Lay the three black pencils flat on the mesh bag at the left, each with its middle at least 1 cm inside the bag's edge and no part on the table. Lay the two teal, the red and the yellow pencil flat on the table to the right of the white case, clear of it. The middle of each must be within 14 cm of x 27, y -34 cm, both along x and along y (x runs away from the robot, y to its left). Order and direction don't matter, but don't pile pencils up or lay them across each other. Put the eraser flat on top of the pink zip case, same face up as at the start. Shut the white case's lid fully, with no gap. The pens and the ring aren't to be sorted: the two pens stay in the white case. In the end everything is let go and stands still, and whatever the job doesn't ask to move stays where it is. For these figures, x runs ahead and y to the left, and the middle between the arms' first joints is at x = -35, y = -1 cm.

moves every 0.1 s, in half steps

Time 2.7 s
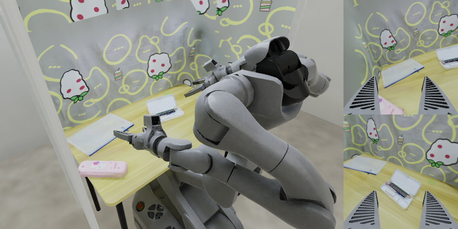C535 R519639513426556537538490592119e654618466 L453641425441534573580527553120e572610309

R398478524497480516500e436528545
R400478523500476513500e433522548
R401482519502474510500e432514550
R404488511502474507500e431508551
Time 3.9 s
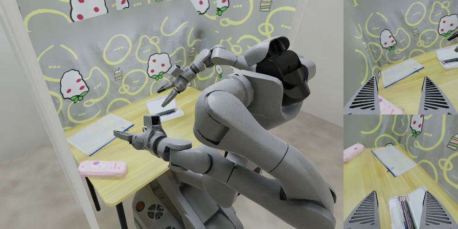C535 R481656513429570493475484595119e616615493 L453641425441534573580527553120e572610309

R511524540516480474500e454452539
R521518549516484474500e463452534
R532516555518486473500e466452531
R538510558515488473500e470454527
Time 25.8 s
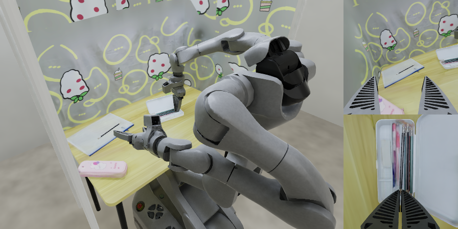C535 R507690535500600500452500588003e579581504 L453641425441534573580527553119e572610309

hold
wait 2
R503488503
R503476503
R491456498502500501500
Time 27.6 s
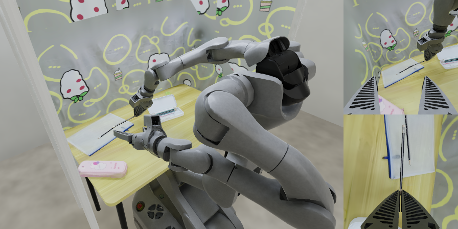C535 R442680508460586531433450554003e555588489 L453641425441534573580527553119e572610309

R392506438516480516500
R427514457509486511500
R456524471503494505500
R475528487
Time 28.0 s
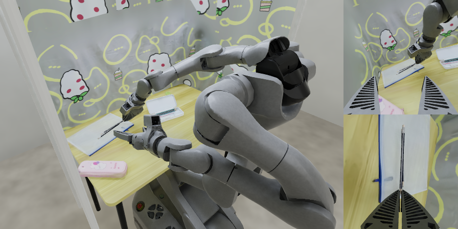C535 R429683501452581532432442546003e549593481 L453641425441534573580527553119e572610309

R482532490
R491520495
R497506495
R498500499500500500514
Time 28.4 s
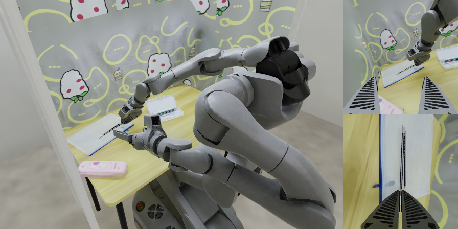C535 R427687500452582532432442546006e548596477 L453641425441534573580527553119e572610309

R500498500500500500514
R500498500500500500509
hold
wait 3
R512482502
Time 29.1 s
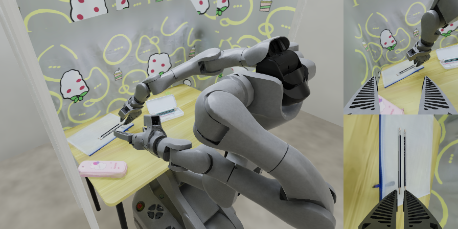C535 R428686499452582532432442545016e548595478 L453641425441534573580527553119e572610309

R524462502
R551464520495508496529
R571472534491514492529
R601484548488518487515
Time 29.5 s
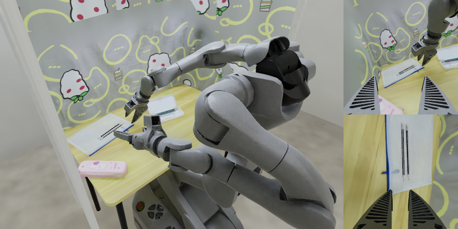C535 R440681503458585531432447551043e554590487 L453641425441534573580527553119e572610309

R615488555483522486500
R623488562483524486500
R623488562483524486500
R623490562483524486500
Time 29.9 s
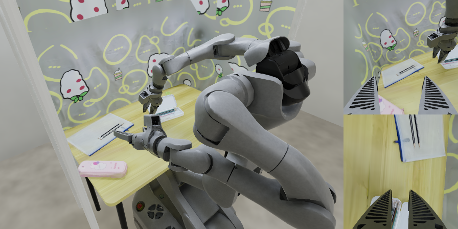C535 R465681513472593526436462567044e566584497 L453641425441534573580527553119e572610309

R622488560483524486500
R623490559483522486500
R624494560484522484500
R612498553483520486500
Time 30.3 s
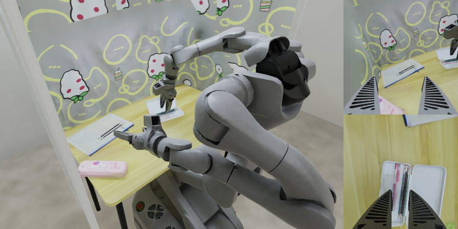C535 R487680523485597519443476579044e577580504 L453641425441534573580527553119e572610309

R598500546485518487500
R576506537489516491500
R555510528492512494500
R532520514495506496500
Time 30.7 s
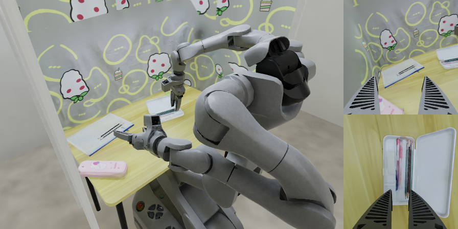C535 R504682531494599512451487586044e584578506 L453641425441534573580527553119e572610309

R513524506
R504518501
R503508500
hold
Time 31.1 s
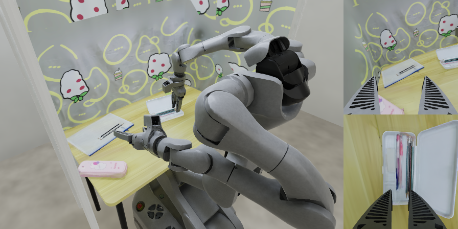C535 R505684531494599511451487586044e585579506 L453641425441534573580527553119e572610309

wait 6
R502512501499502502500
R502522501
R500518497
R495510496
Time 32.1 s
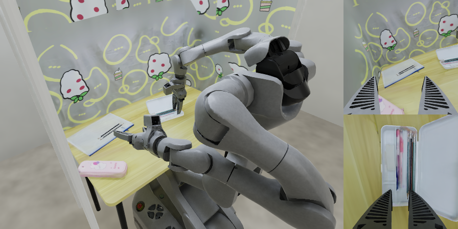C535 R506687532494599511452488587044e585581506 L453641425441534573580527553119e572610309

R495504496
R493500496
R493500496
R493502496
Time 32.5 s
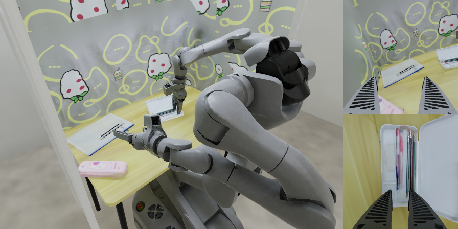C535 R506688532494599511452488587044e585581506 L453641425441534573580527553119e572610309

R494500495
R494498495
R494496498
R495496496
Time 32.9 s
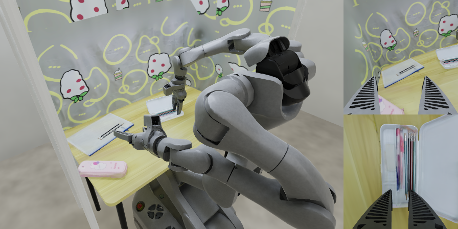C535 R506689532494599511452488587044e585582506 L453641425441534573580527553119e572610309

R495496496500500500486
R498496499500500500486
R500498500500500500494
hold
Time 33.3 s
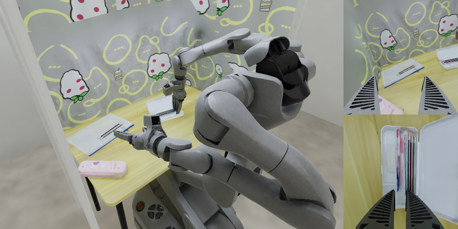C535 R505688531494599511452488587029e585581506 L453641425441534573580527553119e572610309

R502492501
R503488500
R502486501
R500488503
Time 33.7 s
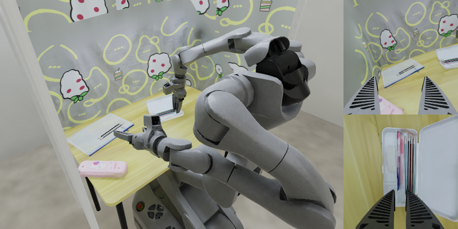C535 R505686531494599511452488587029e585580506 L453641425441534573580527553119e572610309

R503494515488502493500
R505498528478502486500
R500502528488498493483
R495506512498498499483
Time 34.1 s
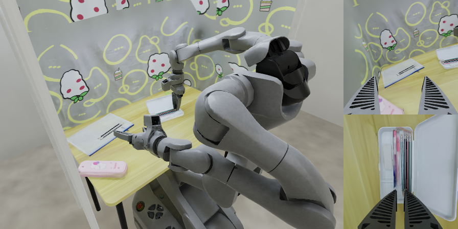C535 R505686534499600500452499588014e579580504 L453641425441534573580527553119e572610309

R503508503501500498493
R505508504
R506506505
R506506505
R506506505
R506506505
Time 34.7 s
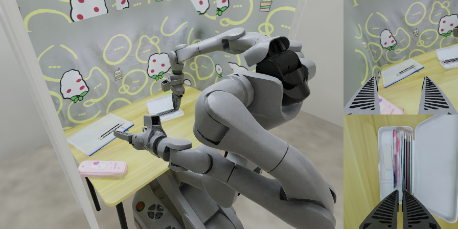C535 R505686534499600501452499588010e579580504 L453641425441534573580527553119e572610309

R505504504
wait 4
R500494500
R500488500
R506486487500498500523
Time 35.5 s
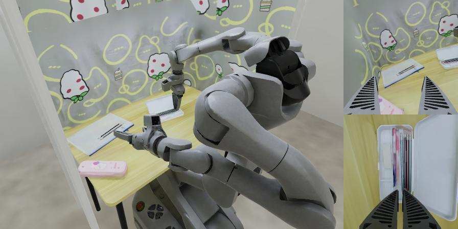C535 R506686534500600501452499588016e579580504 L453641425441534573580527553119e572610309

R512486473497496500523
R509492484497498500512
R502496494
R500502497
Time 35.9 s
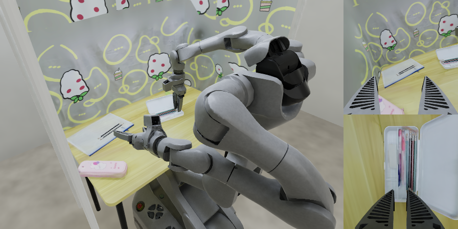C535 R507685532500600501451499587032e581579505 L453641425441534573580527553119e572610309

R500506497
R500512497
R498516496
R497514495
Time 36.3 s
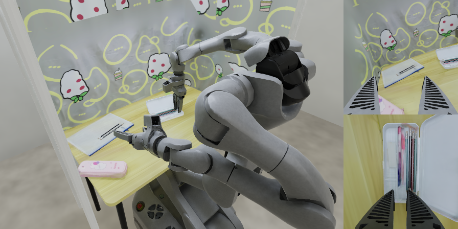C535 R508687532500600501451499587032e581580505 L453641425441534573580527553119e572610309

R497510495
R497506495
R497504495
R495504496
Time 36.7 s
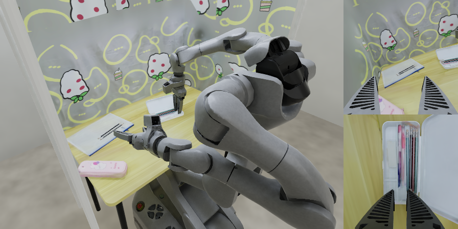C535 R508689532500600501451499587032e581581505 L453641425441534573580527553119e572610309

R495504496
R497504495e499492502
R497502495e499492502
R497502495
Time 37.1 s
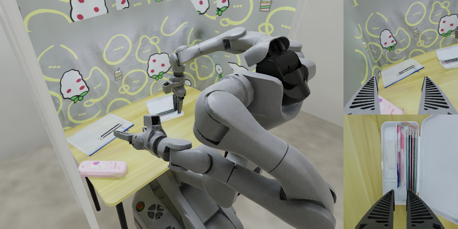C535 R507689532500600501451499587032e580580505 L453641425441534573580527553119e572610309

R498502493
R500502494500500500489
R502502494500500500489
R504502493497500500495
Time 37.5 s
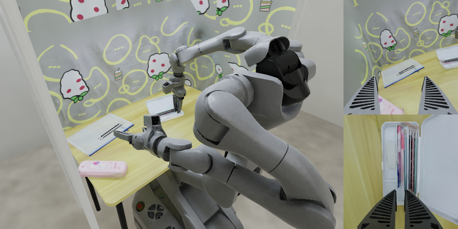C535 R507689532500600501451499587021e580580505 L453641425441534573580527553119e572610309

R502502494
R502490494
R502478494
R501476496
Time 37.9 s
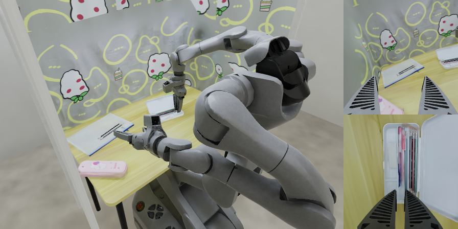C535 R508687532500600501451499587021e581579505 L453641425441534573580527553119e572610309

R500482497
R494492508
R487500518
R487508512500498500491
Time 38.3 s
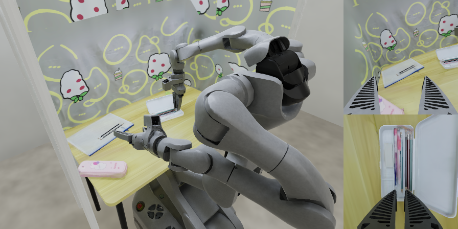C535 R506685535499600501452499587018e580578505 L453641425441534573580527553119e572610309

R494514500500498500491
R498510496
R500504497
hold
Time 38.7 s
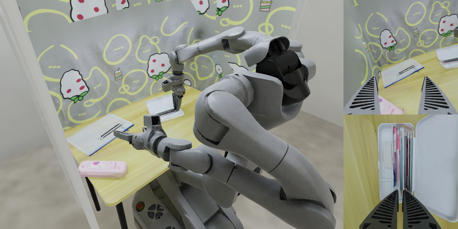C535 R506687535500600501451499587011e579579504 L453641425441534573580527553119e572610309

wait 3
R502502501
R505506504
R505508504
R503510503
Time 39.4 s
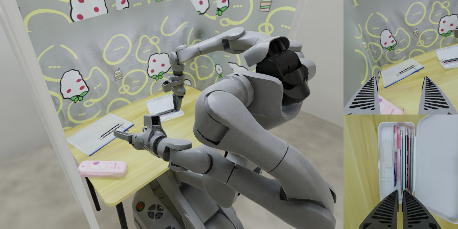C535 R507688535499600501451499587011e579580504 L453641425441534573580527553119e572610309

R500508503
R500506503
R499504502
R499504502
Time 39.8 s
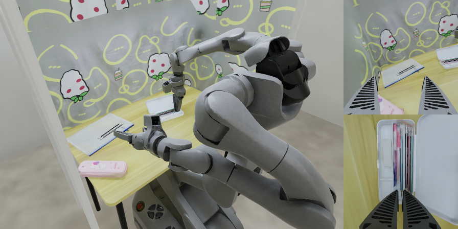C535 R507689535499600500451499587011e579581504 L453641425441534573580527553119e572610309

R499504502
R500504500
hold
hold
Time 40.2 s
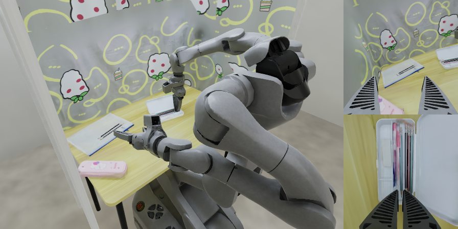C535 R507690535499600501451499587011e579581504 L453641425441534573580527553119e572610309

R497502500500498500495
R499502502500498500495
R500500500498500499495
Re496492499
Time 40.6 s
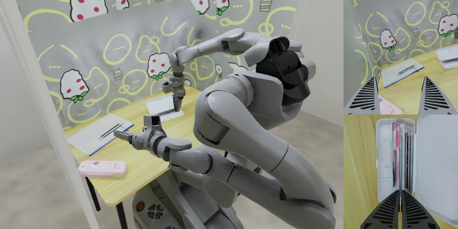C535 R507690535500600500451500587005e579581504 L453641425441534573580527553119e572610309

hold
hold
R498500499500500500507
hold
R497486500
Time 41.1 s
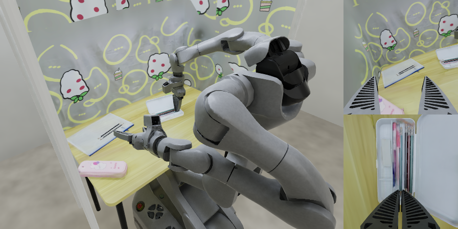C535 R507690535500600501451500587005e579580504 L453641425441534573580527553119e572610309

R497474500
R503446503
R509426508
R545416527500520503500
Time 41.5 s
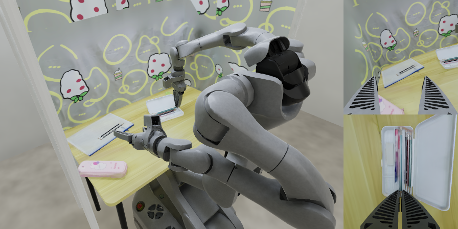C535 R508682535500600500450500587005e580575505 L453641425441534573580527553119e572610309

R579416543502538501500
R609434557502550501500
R620452562502552501500
R630476563500552500500
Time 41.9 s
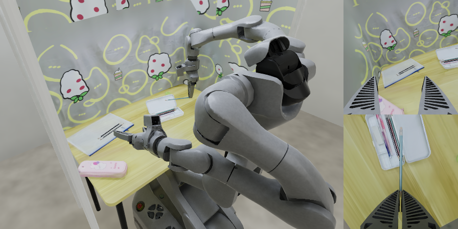C535 R531669546501600501483499599005e597569508 L453641425441534573580527553119e572610309

R630492563500552503500
R600542545500538503500
R565582528499522502500
R530592507497510500500
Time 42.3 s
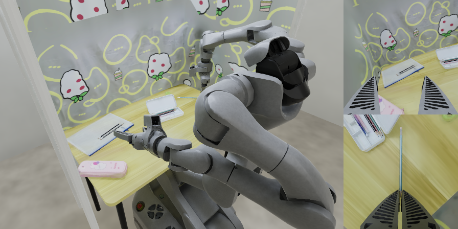C535 R549679555500600501505499600005e608574508 L453641425441534573580527553119e572610309

R507580501
R498558499
R497542497
R493520499
